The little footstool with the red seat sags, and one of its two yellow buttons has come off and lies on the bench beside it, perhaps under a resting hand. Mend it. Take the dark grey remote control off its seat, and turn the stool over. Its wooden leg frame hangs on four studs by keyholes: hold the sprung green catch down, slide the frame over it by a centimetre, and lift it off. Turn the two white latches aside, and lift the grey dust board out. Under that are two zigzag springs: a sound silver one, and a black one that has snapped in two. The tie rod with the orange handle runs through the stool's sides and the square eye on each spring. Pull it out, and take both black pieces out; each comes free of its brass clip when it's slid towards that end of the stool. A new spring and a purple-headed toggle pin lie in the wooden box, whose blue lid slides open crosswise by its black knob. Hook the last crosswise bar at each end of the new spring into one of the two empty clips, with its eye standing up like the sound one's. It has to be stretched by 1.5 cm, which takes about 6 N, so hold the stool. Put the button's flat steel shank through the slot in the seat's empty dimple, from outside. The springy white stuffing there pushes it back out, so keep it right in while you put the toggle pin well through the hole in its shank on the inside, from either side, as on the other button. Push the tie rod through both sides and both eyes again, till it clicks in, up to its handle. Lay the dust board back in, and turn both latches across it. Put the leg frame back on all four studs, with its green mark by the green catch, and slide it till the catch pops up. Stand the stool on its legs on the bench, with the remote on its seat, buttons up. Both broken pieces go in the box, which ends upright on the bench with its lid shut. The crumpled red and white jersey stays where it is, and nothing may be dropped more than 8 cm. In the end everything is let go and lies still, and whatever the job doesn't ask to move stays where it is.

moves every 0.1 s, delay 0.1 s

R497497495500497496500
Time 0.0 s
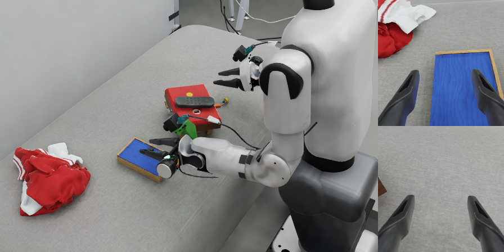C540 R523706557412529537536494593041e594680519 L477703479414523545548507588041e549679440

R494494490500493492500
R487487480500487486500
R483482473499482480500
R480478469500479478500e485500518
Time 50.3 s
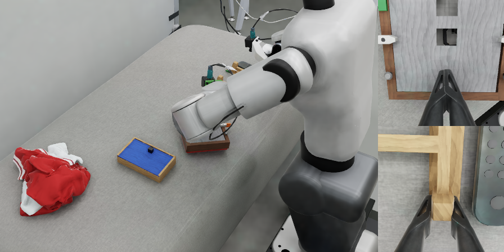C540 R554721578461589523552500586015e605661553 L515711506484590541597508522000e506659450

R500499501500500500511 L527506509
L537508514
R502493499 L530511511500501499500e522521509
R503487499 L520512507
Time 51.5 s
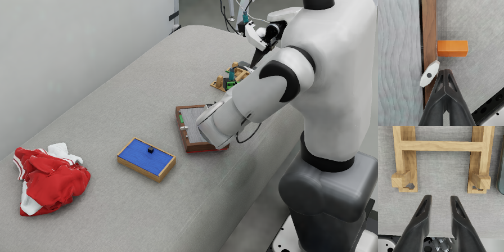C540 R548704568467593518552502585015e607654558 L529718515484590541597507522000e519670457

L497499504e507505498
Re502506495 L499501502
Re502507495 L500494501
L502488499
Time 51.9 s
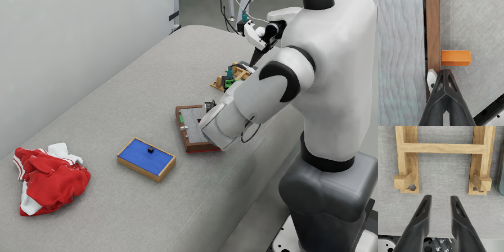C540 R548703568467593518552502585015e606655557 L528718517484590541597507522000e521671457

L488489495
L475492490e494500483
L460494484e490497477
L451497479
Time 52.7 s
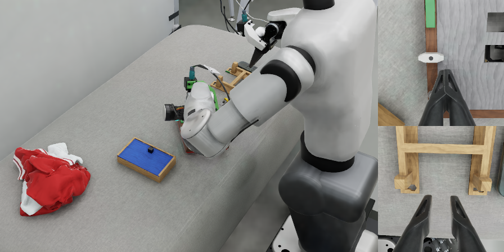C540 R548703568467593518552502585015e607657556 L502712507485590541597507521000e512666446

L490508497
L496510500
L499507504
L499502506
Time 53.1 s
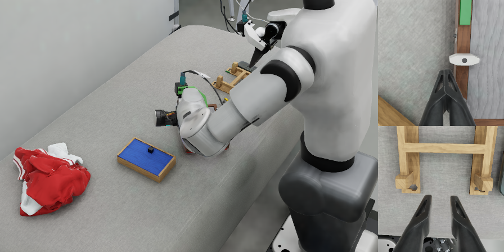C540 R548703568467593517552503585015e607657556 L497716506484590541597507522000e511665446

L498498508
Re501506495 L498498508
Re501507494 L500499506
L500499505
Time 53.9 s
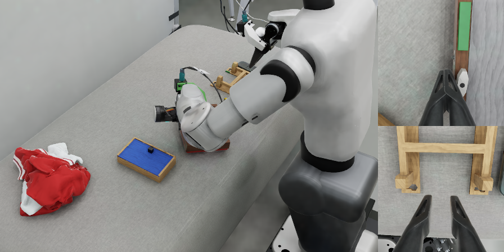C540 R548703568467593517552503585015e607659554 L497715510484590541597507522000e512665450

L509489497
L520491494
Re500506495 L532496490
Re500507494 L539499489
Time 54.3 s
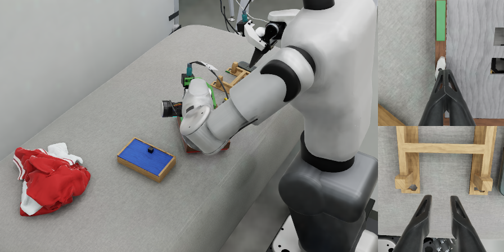C540 R548703568467593518552502585015e607659554 L503711509484589542597507522000e512666447

L530501492e511510491
L519501495e509508495
L510500498
L503500499
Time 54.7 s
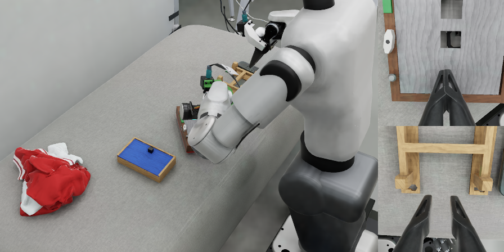C540 R548703568467593517552503585015e607661553 L514711506484590542597507522000e515668444

hold
hold
hold
hold
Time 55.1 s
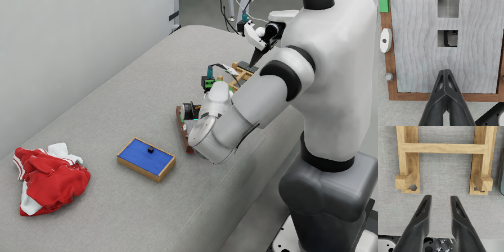C540 R548703568467593517552503585015e607661553 L514711506484590541597507522000e515669443

R496501493501497500500 L495499496500497499516
R492501486501494499500 L489498493501492499516
R485501475501490499500 L475496485504482500511
R480502468502487500500 L464495478505475499500
R475503459502484499500 L457495473505470498500
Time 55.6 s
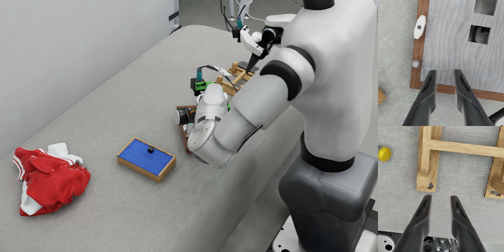C540 R545704563467593516545500590015e605662552 L509709503479588541593506536015e515668440

R471503454502482499500 L453493471506467499500e510503482
R469502452502481500500e468518486 L456494472506469499500e512505488
R470503451503480499500e466517484 L461496474505471498500
R470504451502481499500 L472497483503480499500
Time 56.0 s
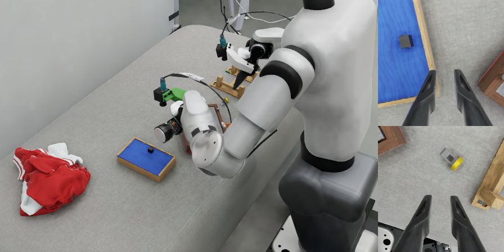C540 R532706541465593510516495599015e592669548 L488706490461586534564498577015e518669433

R470503452502481499500 L483498490502488500500
R473502458502483499500 L493499495501494500500e508507502
R477501464502485499500 L499500499e510508503
R484501473502489499500 L501501500
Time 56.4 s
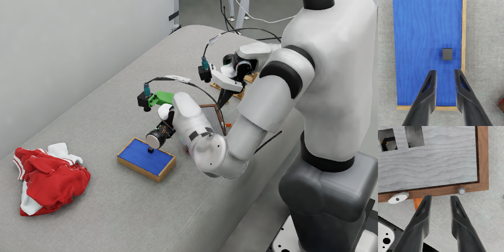C540 R521708523466594504490492599015e578673541 L481706486456585529551496586015e519670433

R488501481501492500500
R494501491500496500500e490496500
R498499497e495497504 Le505503502
Le505504502
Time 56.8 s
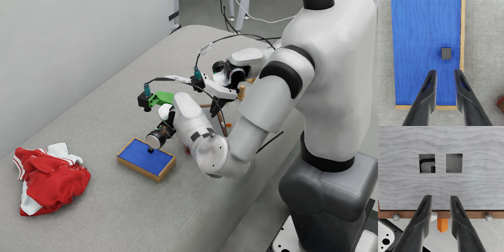C540 R517708516466594502481491598015e572673538 L481706486456585530551496586015e520670433

hold
hold
hold
R497505499 L497507502
R494509499501499500500 L495515504501501500500
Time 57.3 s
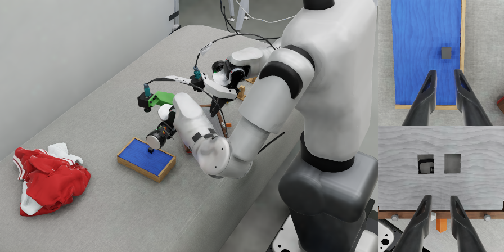C540 R516708516466594502481491598015e571672538 L481706486456585529550496586015e521671434

R491514498 L494519506
R489518498500498500500 L494522506
R493515498 L497518505e507506514
R496511499 L499514503e507505511
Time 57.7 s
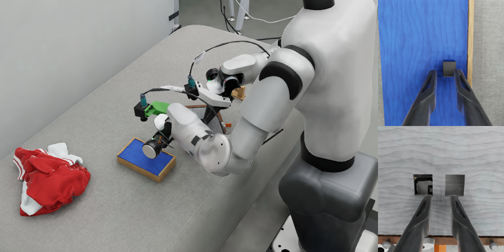C540 R513714516466594502479490597015e569673535 L479715488456585530551496586015e522673438

R497509499 L497509495
R498508499 L494503489
R499504500 L490501482
L488502479
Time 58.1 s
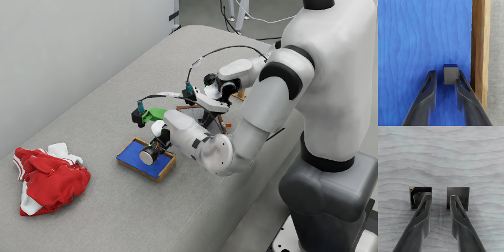C540 R512718516466594502479490597015e568673533 L477718486457585531551495586015e523673439

L487502477
L487502477
L489502481
L492501485
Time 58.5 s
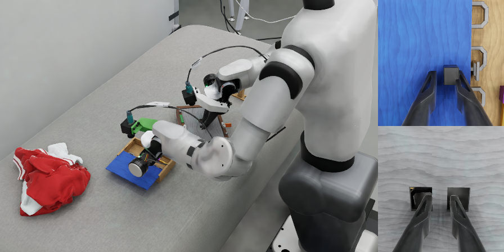C540 R512718516466594502479490597015e568673533 L471718477457585531551495586015e522672435

L497495492
L501490498
L512486504
L522485508
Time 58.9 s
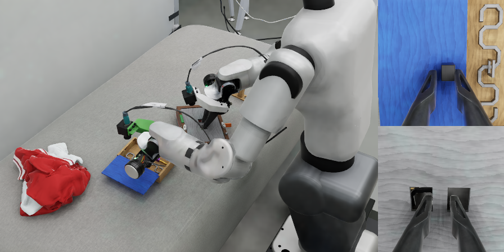C540 R512718516466594502479490597015e568673533 L471715474457585531551495586015e522671432

L529487511499500499500
L533488513498501498500
L525491509
L515495505
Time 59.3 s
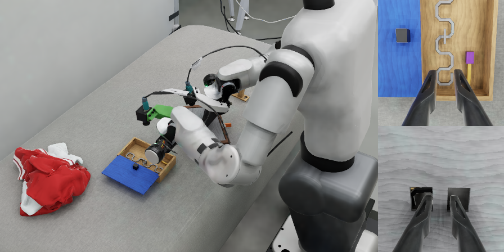C540 R512718516466594502479490597015e568673533 L482709479458586530551495586015e525672429

L507498502e507504503
L503500501e506504504
hold
hold
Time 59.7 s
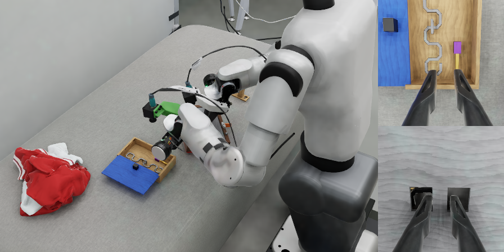C540 R512718516466594502479490597015e568673533 L485708480458586530551496586015e527673429

hold
R500500500500500500485
R500500500500500500485
R500500500500500500492
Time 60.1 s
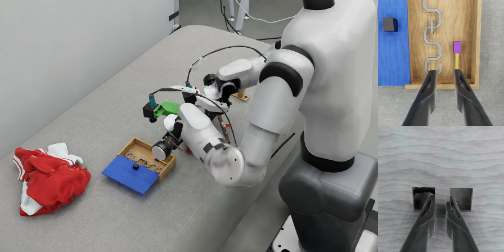C540 R512718516466594502479490597009e568673533 L485708480458586530551496586015e528673429

R500500500500500500492
R500500500500500500492
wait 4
R501496499
R501492499
R502484501
R504478503500502500492
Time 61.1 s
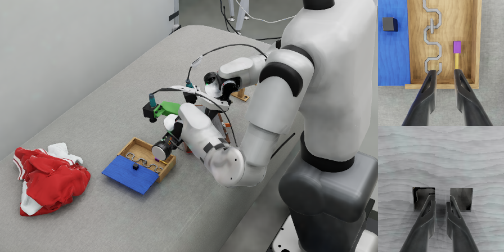C540 R512716515466594502478490597009e569673535 L485708480458586530551496586015e528673429

R511485521499509501492
R518493537498514501492
R525498546498518500492
R526498549497519501492
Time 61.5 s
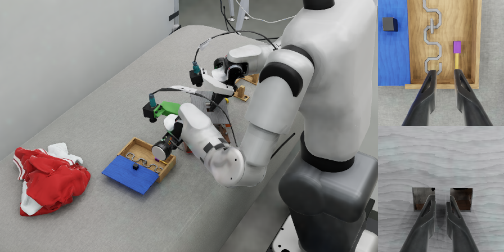C540 R518710526466594505494492599009e575672541 L485708480458586530551496586015e528673429

R526498550497519500492
R526498550498519500492
R526498550498519501492
R527498550497520501492
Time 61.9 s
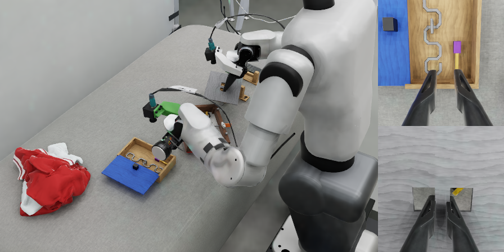C540 R528709548467594511522497597009e588669549 L485708480458586530551496586015e528673429

R526498549497519500492
R525499548498518500492
R518505536498514500492
R513512524499509500492
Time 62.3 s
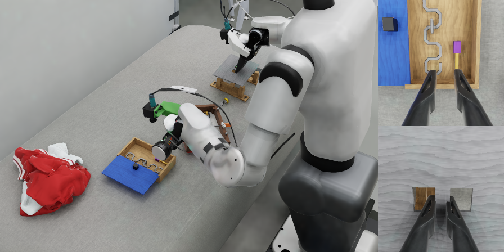C540 R538708568469594516548501588009e596665553 L485708480458586530551496586015e528673429

R506514510499504500492
R501515501
R499509499
R500503499
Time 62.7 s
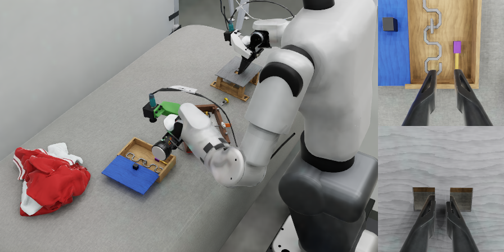C540 R541714573470594516553502585009e596666552 L485708480458586530551496586015e528673429

hold
hold
R500502499
R500503499
R500503499
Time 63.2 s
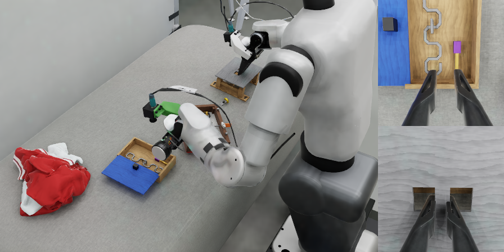C540 R541714573470594516553502585009e596666552 L485708480458586530551496586015e528673429

R499503500
R499503500
R499503500
R500503500
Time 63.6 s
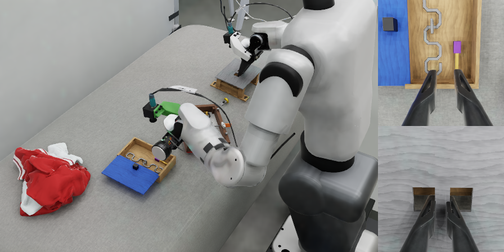C540 R540715573470594516553502585009e595666552 L485708480458586530551496586015e528673429

R500503500
R500503499
R500500500
hold
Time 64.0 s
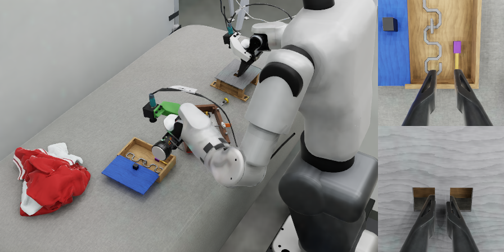C540 R540716573470594516553502585009e595667551 L485708480458586530551496586015e528673429

R501499500
hold
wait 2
R500500500500500500514
R500500500500500500507
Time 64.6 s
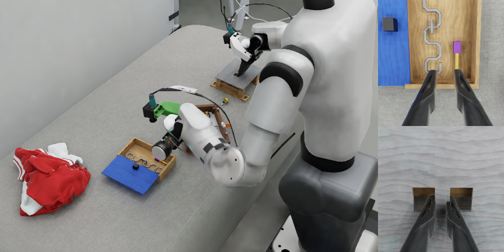C540 R540716573470594516552502585011e595666552 L485708480458586530551496586015e528673429

hold
hold
hold
hold
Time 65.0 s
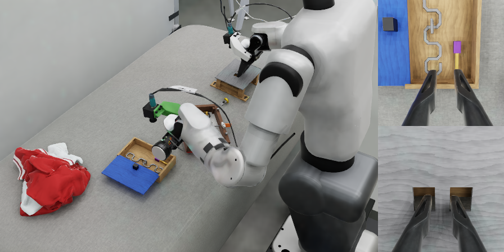C540 R540716573470594516552502585016e595666552 L485708480458586530551496586015e528673429

hold
R501493499
R502487498
R497487492500486501512
R492489484500473502512
R490494481501468503506
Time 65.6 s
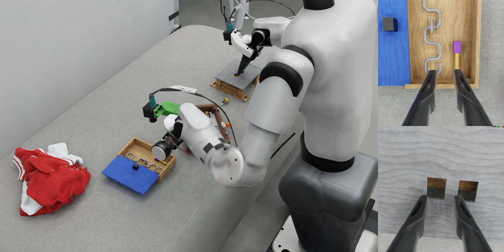C540 R540711570467594511539503592024e597664553 L485708480458586530551496586015e528673429

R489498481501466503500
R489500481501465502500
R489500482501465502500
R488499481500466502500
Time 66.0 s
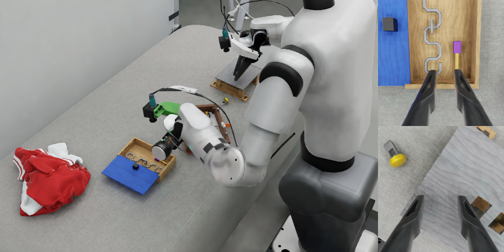C540 R535710561462592493488503599027e595663555 L485708480458586530551496586015e528673429

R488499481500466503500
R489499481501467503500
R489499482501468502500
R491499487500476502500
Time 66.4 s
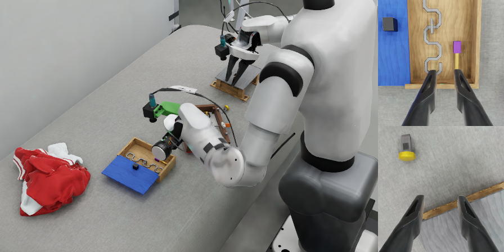C540 R530710553467591474440501580027e589662557 L485708480458586530551496586015e528673429

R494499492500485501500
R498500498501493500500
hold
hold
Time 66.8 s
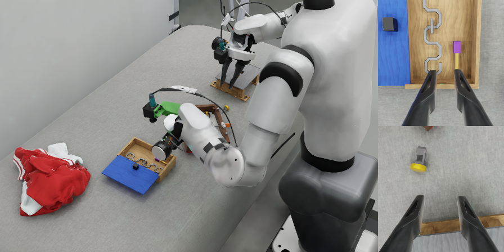C540 R528709550471590468426500567027e584658559 L485708480458586530551496586015e528673429

hold
R501504498504500498500
R502508495508501496500
R503515486515502492500
R504522481522503488500
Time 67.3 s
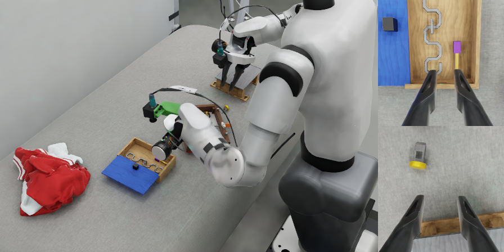C540 R529712549476595479427497569027e583659558 L485708480458586530551496586015e528673429

R503520481518502490500e483510488
R502517485514502492500e484508489
R500514493509501496500
R498512496
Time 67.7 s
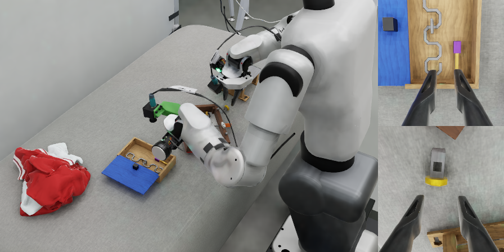C540 R530720543489599505429489570027e577664553 L485708480458586530551496586015e528673429

R499511499
R500510499
R500506499
hold
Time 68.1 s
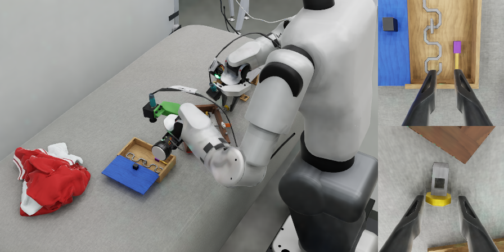C540 R530725542489599506429488570027e576665551 L485708480458586530551496586015e528673429

hold
hold
R500500499500499499473
R500500500500500499473
